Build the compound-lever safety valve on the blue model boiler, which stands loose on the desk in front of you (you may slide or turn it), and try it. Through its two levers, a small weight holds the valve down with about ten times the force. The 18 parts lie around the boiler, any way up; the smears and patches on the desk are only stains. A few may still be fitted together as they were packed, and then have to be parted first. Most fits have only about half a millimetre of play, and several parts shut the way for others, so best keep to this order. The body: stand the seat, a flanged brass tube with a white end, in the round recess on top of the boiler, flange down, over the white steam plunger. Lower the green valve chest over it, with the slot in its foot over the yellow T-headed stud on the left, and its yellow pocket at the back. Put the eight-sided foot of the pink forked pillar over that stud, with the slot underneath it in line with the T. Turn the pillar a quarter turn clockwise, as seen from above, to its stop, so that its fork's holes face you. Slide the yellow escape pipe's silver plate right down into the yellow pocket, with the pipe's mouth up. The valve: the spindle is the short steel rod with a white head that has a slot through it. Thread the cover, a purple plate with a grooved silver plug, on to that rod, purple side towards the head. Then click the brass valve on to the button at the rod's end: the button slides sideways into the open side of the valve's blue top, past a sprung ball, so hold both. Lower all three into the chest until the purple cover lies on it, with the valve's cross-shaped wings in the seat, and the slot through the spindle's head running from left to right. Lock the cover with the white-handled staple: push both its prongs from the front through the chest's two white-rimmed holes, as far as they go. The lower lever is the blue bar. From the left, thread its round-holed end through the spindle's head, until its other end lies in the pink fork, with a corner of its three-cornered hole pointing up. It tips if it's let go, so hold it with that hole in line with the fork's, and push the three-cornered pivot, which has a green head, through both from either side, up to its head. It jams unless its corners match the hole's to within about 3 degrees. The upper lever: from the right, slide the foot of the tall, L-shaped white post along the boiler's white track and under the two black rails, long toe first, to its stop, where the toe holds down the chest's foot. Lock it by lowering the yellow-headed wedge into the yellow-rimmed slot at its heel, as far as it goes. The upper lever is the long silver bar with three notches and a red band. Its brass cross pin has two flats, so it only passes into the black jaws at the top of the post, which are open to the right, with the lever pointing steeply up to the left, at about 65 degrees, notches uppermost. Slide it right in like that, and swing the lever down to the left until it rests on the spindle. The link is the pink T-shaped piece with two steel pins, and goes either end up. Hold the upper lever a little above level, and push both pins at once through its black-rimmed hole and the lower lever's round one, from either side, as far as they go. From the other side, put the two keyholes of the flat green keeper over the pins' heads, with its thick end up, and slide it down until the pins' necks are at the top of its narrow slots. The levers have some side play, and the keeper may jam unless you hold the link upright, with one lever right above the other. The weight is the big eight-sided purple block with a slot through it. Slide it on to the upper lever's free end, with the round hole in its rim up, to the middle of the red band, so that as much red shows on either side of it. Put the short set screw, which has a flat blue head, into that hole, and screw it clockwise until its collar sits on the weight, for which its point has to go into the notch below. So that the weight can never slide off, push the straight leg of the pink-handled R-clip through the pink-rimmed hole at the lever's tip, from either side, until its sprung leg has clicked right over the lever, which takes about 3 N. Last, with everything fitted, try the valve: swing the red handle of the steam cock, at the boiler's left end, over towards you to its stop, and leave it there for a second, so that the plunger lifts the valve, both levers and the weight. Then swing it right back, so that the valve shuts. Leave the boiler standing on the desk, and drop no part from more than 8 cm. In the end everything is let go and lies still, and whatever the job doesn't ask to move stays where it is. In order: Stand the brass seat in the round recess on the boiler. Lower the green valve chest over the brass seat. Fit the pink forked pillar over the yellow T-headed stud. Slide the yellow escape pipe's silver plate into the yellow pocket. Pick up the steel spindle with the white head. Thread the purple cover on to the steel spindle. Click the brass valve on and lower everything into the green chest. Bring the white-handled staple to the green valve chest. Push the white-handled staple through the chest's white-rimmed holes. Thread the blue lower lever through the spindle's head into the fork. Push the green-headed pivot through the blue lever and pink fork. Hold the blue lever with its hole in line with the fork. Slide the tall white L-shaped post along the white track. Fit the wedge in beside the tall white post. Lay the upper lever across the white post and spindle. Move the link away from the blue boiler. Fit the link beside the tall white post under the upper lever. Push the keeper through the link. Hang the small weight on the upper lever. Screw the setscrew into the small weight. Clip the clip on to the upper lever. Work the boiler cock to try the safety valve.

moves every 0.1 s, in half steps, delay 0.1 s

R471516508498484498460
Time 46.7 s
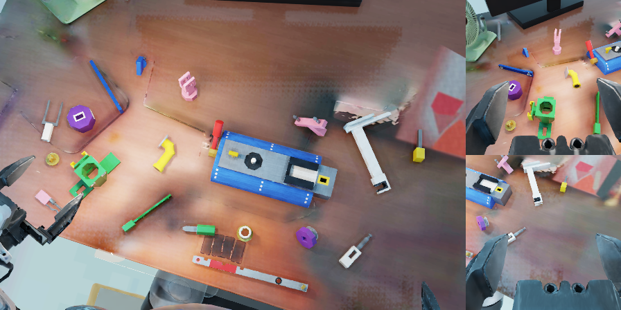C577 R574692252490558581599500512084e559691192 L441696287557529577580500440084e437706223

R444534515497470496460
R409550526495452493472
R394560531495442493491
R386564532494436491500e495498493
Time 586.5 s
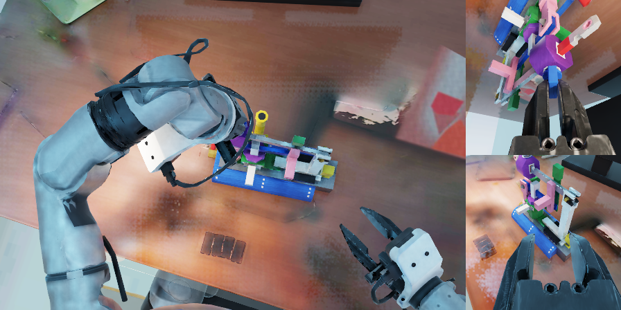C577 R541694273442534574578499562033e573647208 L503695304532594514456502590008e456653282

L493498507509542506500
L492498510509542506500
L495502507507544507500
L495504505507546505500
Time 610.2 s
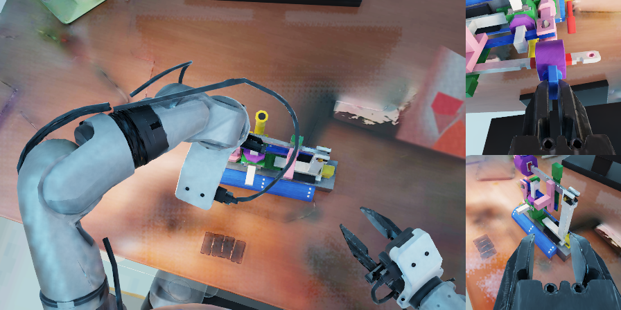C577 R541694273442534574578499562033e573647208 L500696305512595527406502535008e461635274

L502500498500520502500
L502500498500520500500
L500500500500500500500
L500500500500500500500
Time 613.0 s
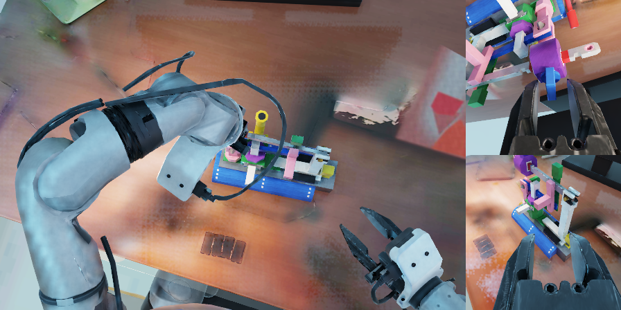C577 R541694273442534574578499562033e573647208 L500696305517595525416501555028e459637275

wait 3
L499476494
L495452487
L457448476489482498500
L419460471479462496500
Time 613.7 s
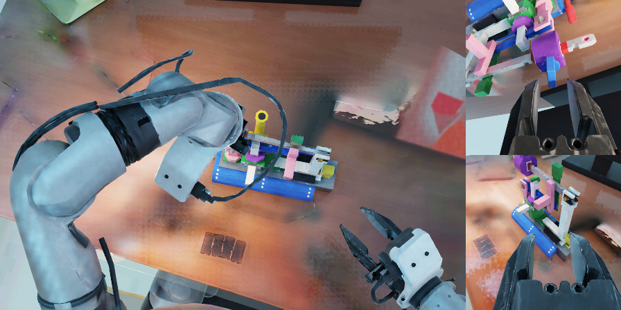C577 R541694273442534574578499562033e573647208 L499691305517595526416500554028e457634273

L387492465469444496500
L374520461465438497500
L368544463463434497500
L370554462465434497500
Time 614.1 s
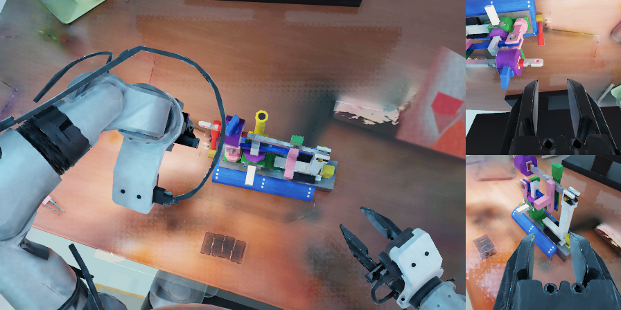C577 R541694273442534574578499562033e573647208 L482687301514597519404509527028e446632267

L375564463465438499500e417560469
L375568465467438498500e425568470
L382572470469442498500
L385570476471444499500
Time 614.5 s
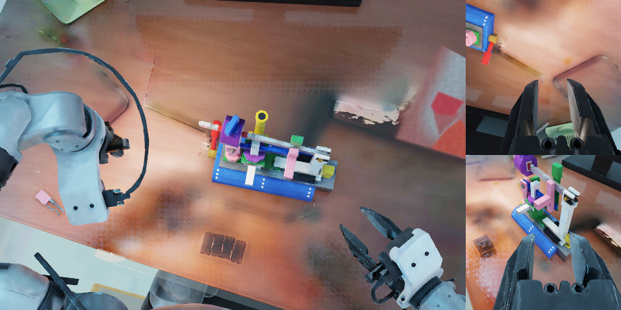C577 R541694273442534574578499562033e573647208 L456699294513599503403514478028e428643260

L385582474471444499500
L385586476473444499500
L392590480475448499500
L397592485479450498500
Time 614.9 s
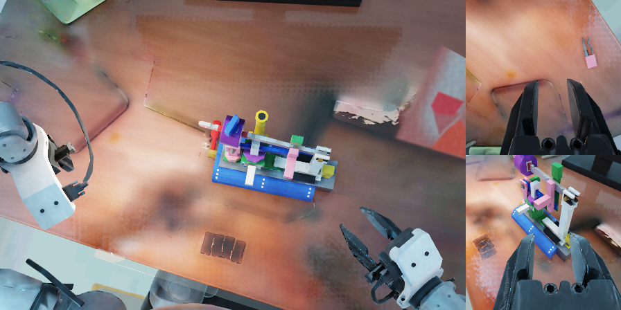C577 R541694273442534574578499562033e573647208 L435714289515598490418507443028e424652259

L415580494485458497500
L431568501493462495500
L466534515503478495500e504590511
L491504526513492493500
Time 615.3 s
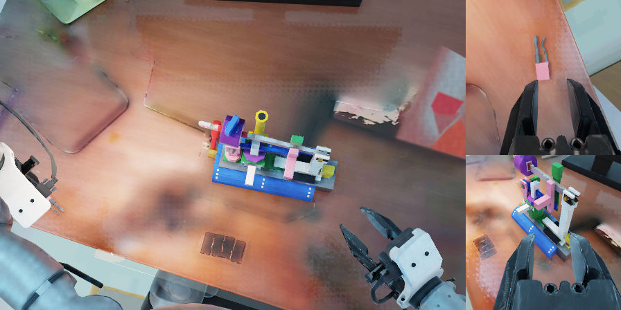C577 R541694273442534574578499562033e573647208 L421730284517596478433494426028e428664268

L503486524511498494500
L499496504
hold
L495502497e500492500
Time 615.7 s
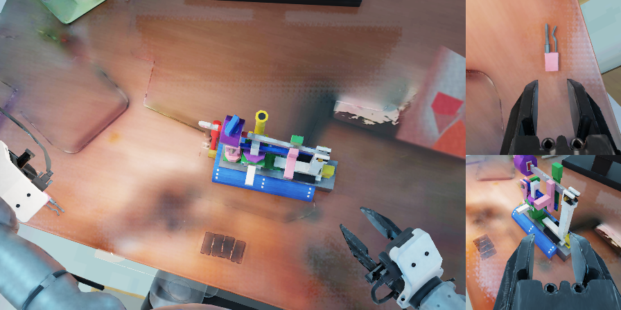C577 R541694273442534574578499562033e573647208 L420730287521596484436501423028e428671267

L495502497e500490500
L495502495e498486500
L493502493e498484500
L493502493e498484500
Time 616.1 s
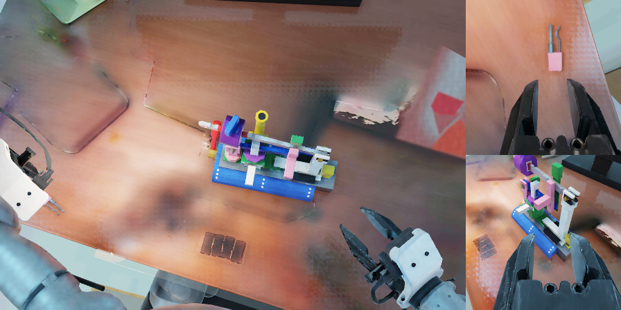C577 R541694273442534574578499562033e573647208 L421730288522596485436502423028e428672267

L492502491e498482500
L492504491e498480500
L492504491e498480500
L493504493e498478500
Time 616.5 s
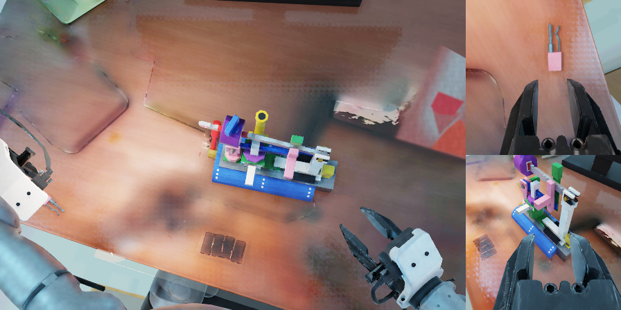C577 R541694273442534574578499562033e573647208 L420730288522596485436502423028e428672267

L493502493e498478500
L492502491e498476500
L494502491e498474500
L494504491e498474502
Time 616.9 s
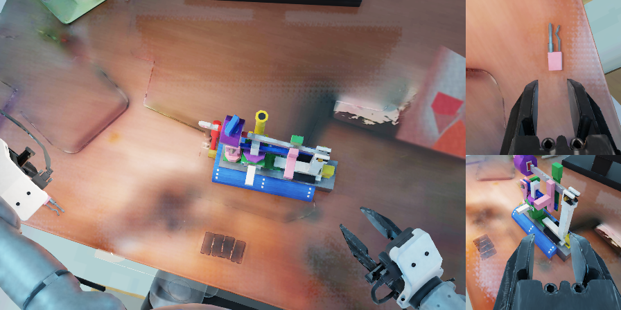C577 R541694273442534574578499562033e573647208 L420730288522596485436502423028e428673267

L495504493e498474502
L493504493e498472502
L493502493e498470502
L493502493e498468502
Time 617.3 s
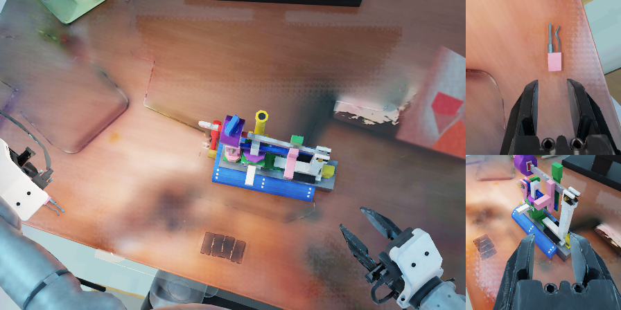C577 R541694273442534574578499562033e573647208 L421730288522596484436502423028e428674267

L495502493e499466504
L495502493e499462504
L495502493e499460504
L494504491e497460505
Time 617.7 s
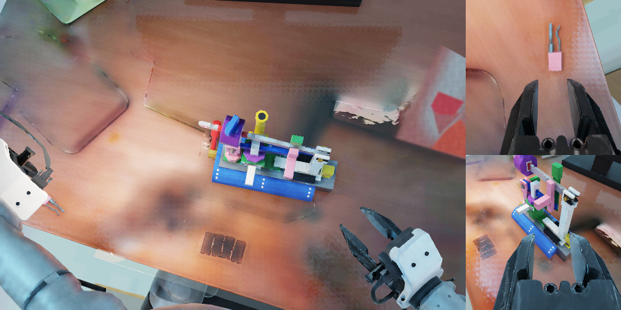C577 R541694273442534574578499562033e573647208 L420730288522596484436502423028e428675266

L495502493e499460506
Le499456506
L501498504e500450508
Le498446511
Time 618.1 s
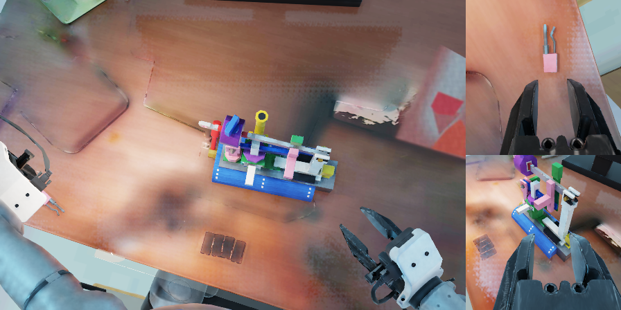C577 R541694273442534574578499562033e573647208 L420730287521596483436500423028e428677265

Le498446511
L497500496e498444511
L497500496e498444511
L499508496
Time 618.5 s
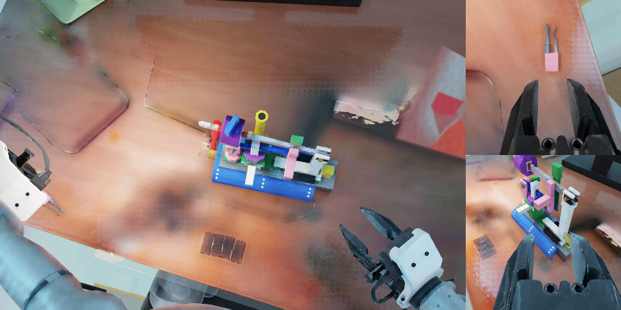C577 R541694273442534574578499562033e573647208 L420730287522596483436501423028e428677265

L501516496
L504520497
L504516497
L502514498
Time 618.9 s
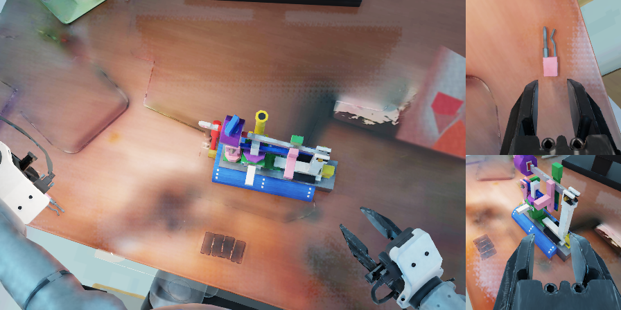C577 R541694273442534574578499562033e573647208 L420733286521596483436500423028e428679265

L502514498
L502512500
L502510502
L502510502
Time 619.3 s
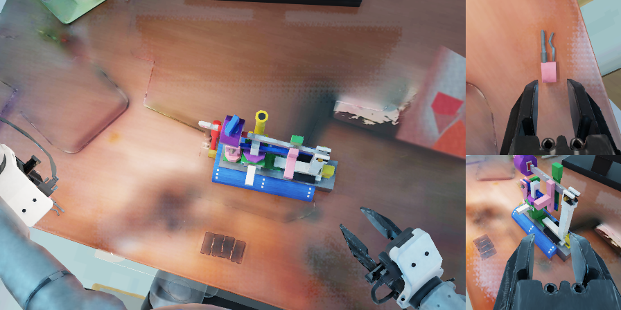C577 R541694273442534574578499562033e573647208 L421735285521596482436500423028e428681264

L504510501
L502510502
L502508502
L502508500e505498505
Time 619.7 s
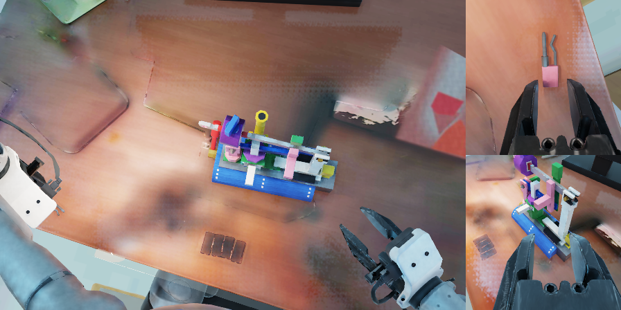C577 R541694273442534574578499562033e573647208 L421737285521596482436500423028e429683264

L502508500e505496507
L500508498e503496507
L500510498e503492507
L500510498e501490506
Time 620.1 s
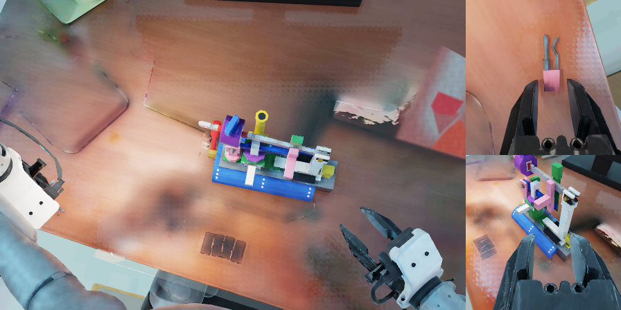C577 R541694273442534574578499562033e573647208 L422739285521596483436500423028e429684264

L500510498e499488504
L498504498500500500473e497486505
L498502498498500500473e494486503
L502502502499498496485e494488501
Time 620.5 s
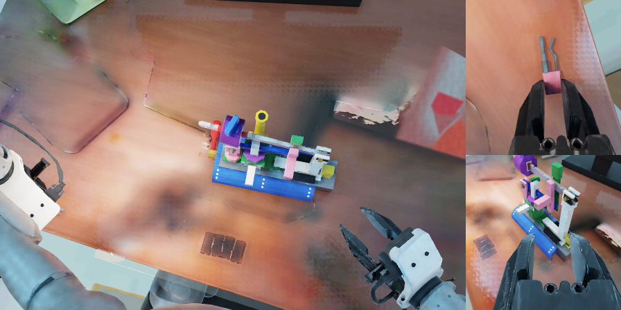C577 R541694273442534574578499562033e573647208 L422740285520596483436500423016e430685264

L502502500500498498486
L500502498498500498486
L497502496
hold
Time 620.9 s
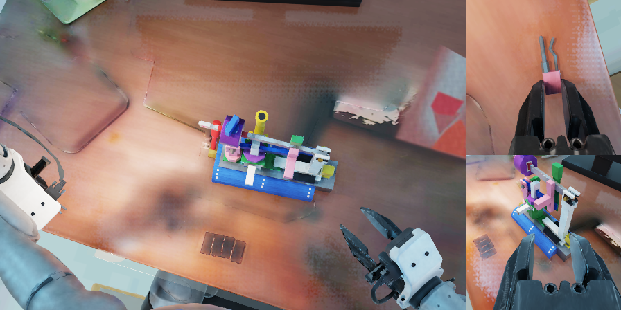C577 R540694273442534574578499562033e573647208 L422740285521596484436501423016e430683265

L497502496
hold
hold
R477488519492490489520 L502472502498494492490
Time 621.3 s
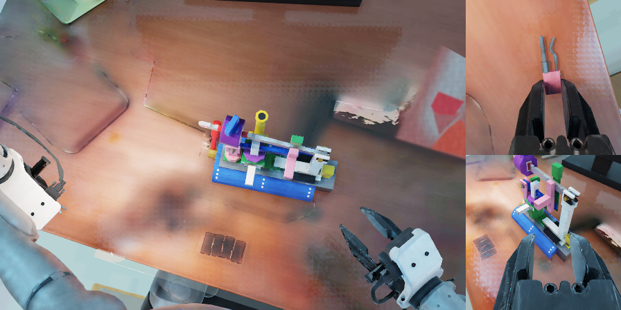C577 R540694273442534574578499562033e573647208 L422740285522596484436501423016e430683265

R477488519492490489520 L502472502498494492490
R484492511493494493511 L506482501499496494490
L507498503e499486504
L501496504e498486502
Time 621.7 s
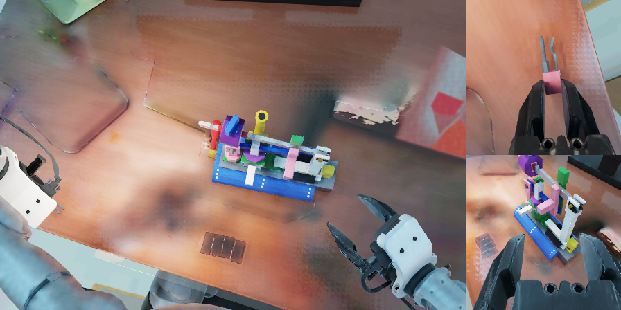C577 R538693275440539570575497566053e573647209 L422737285525595482438501421016e428679265

L499496504e498486502
L498496502e498488502
L499496504e498488502
L499496504
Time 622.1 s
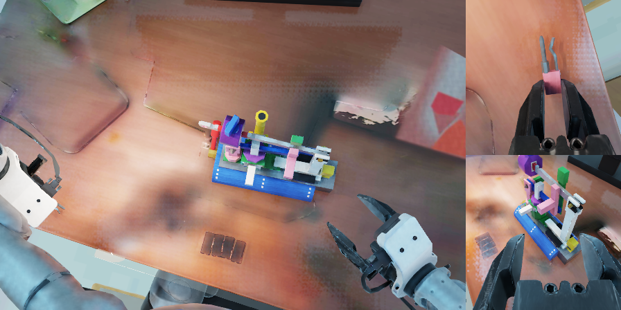C577 R538693275440539570575498566053e573647209 L422737285524595482438501421016e428679265

L499496504
L499496504
L499496504
L499496504
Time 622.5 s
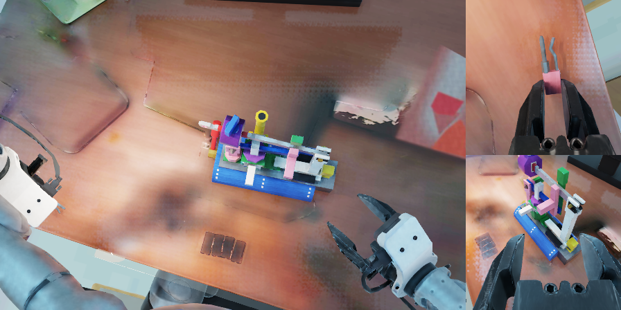C577 R538693275440539570575498566053e573647209 L423737285525595482438501421016e428679265

L498496502
L498496502
L496496503
L496496503
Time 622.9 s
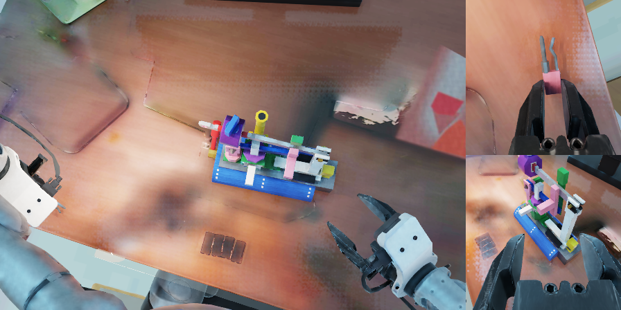C577 R538693275440539570575498566053e573647209 L423737285525595482438501421016e428679265

L496496503
L498496502
L498496502
hold
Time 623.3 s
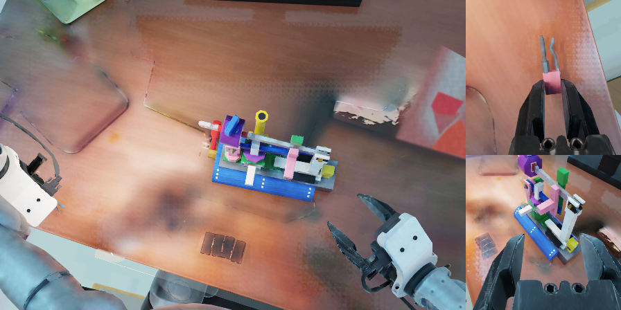C577 R538693275440539570575498566053e573647209 L423737285525595483438502421016e428679265

hold
hold
R479490518494490491500 L503488506507482493490
R460478534488482482500 L508478511513466485490
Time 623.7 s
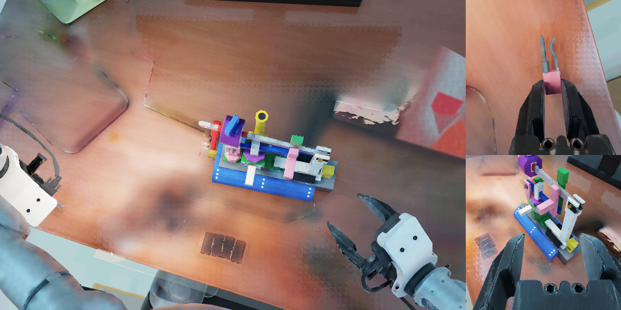C577 R537692275440540570575497566053e573647210 L423736286525595484439503421016e428677265

R433474554480470469500 L517470513516448477490
R422480562474464462500 L524474508515440473490
R418494571471462457500 L534478506506436468490
R427500577473466454500 L541474510503434465490
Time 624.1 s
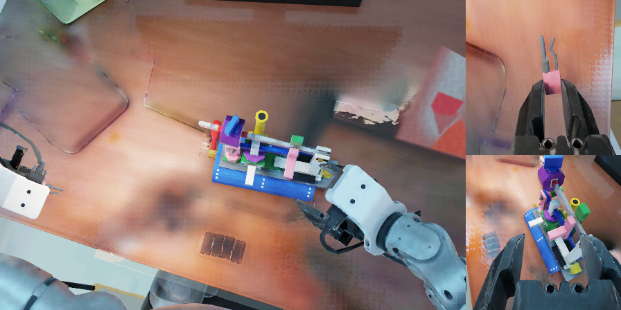C577 R524688284435557550557493582053e572645224 L424730289539592505469518407016e422665260

R432514580473470454500 L550472517498432460490
R437522586475470456500 L554470514494432458490
R446526576481474465500e393512609 L556470514486436458490
R466524574490482469500e401522578 L560468513479440455490
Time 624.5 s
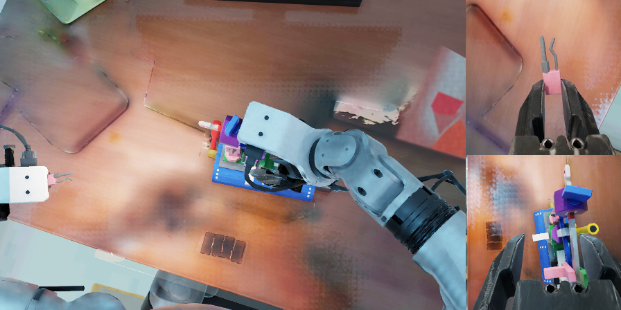C577 R507693295444580520532498595053e558642250 L430724290551583524514519403016e419659251

R490506551499494482500 L564468514474444452490
R503494534504500491500 L563466512470444451490
R512488518506504497500 L565464512465450448490
R504490511506502497500 L569464511463456446490
